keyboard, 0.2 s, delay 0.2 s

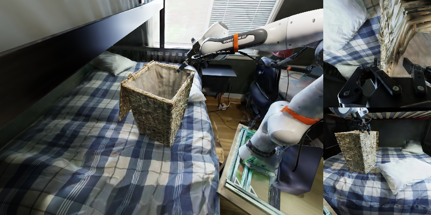R 126 417 832, -52 81 27, -46 0 -89, 60. Camera 906, 0 68 73, 100 0 0

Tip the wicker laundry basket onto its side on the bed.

> x40
